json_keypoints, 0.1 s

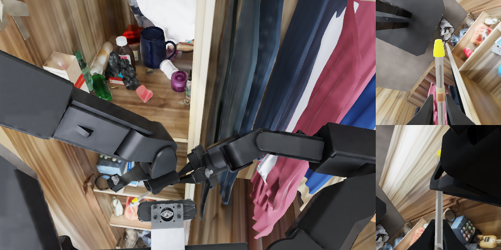R 250 -16 397, -12 86 -50, 72 42 56, 7. L 227 34 396, -5 8 -100, 88 47 -1, 12. Camera -85 -9 977, 66 -6 -75, -5 -100 3
{"right": {"points": [264.2, -118.9, 457.0, 240.6, -21.3, 389.8, 260.1, -9.9, 404.9]}, "left": {"points": [233.6, 24.7, 515.0, 241.5, 41.8, 395.4, 212.9, 26.6, 395.7]}}

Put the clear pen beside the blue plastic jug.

{"right": {"points": [264.2, -118.6, 457.6, 243.6, -19.7, 392.0, 257.9, -11.3, 403.2]}, "left": {"points": [233.7, 24.7, 515.7, 251.0, 48.1, 396.2, 202.9, 22.5, 396.6]}}
